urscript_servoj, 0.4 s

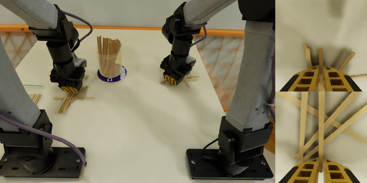R joints 16 109 64 -45 0 59, 310 -137 12, 0 0 -100, -67 -74 0, 4. L joints -2 97 48 -42 1 4, 257 224 12, -1 0 -100, -10 -100 0, 4. Camera -165 7 454, 69 -2 -72, 0 -100 3
servoj([0.2879, 1.9066, 1.1246, -0.7916, 0.0068, 1.0278]) # right
rq_move(244) # right
servoj([-0.0300, 1.6848, 0.8443, -0.7411, 0.0108, 0.0733]) # left
rq_move(243) # left

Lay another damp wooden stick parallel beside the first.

servoj([0.2879, 1.9244, 1.1268, -0.7932, 0.0067, 1.0192]) # right
rq_move(253) # right
servoj([-0.0298, 1.6058, 0.8641, -0.7789, 0.0116, 0.0740]) # left
rq_move(250) # left
